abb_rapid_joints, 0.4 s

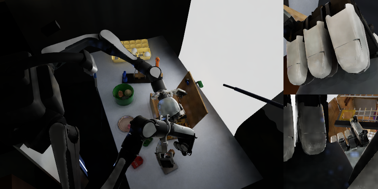R joints 26 -27 32 -35 -73 -67, 341 -352 246, -23 -20 -95, -96 -9 25, 88, tips 28 131 70, 32 15 79, 22 72 5, 35 72 -11, 51 70 -24. L joints 10 -100 88 105 -35 7, 456 -155 144, -8 -9 -99, -18 -98 10, 9, tips 38 -89 69, 36 -52 70, 19 -71 12, 34 -70 -2, 41 -78 -26. Camera 122 -570 1023, 22 56 -80, 93 -37 0
T_ROB_R: MoveAbsJ [25.6,-26.8,32.4,-34.5,-73.4,-67.4], vmax, fine, tool0;
T_ROB_R: g_MoveTo 88.2;
T_ROB_R: Set_thumb [28.1,130.8,69.6];
T_ROB_R: Set_index [31.7,14.9,78.8];
T_ROB_R: Set_middle [21.9,72.1,4.6];
T_ROB_R: Set_ring [34.9,72.2,-10.7];
T_ROB_R: Set_little [50.6,69.8,-23.6];
T_ROB_L: MoveAbsJ [10.5,-99.9,88.5,105.1,-35.0,7.0], vmax, fine, tool0;
T_ROB_L: g_MoveTo 9.2;
T_ROB_L: Set_thumb [37.9,-88.7,68.7];
T_ROB_L: Set_index [36.3,-52.1,69.9];
T_ROB_L: Set_middle [19.4,-70.6,11.9];
T_ROB_L: Set_ring [34.3,-70.2,-2.3];
T_ROB_L: Set_little [41.0,-78.1,-26.3];

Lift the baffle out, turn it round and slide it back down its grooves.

T_ROB_R: g_MoveTo 94.2;
T_ROB_R: Set_index [31.8,15.3,78.8];
T_ROB_R: Set_ring [34.9,72.1,-10.8];
T_ROB_L: MoveAbsJ [10.3,-101.8,93.2,105.4,-38.6,3.1], vmax, fine, tool0;
T_ROB_L: g_MoveTo 0.0;
T_ROB_L: Set_thumb [37.9,-88.8,68.8];
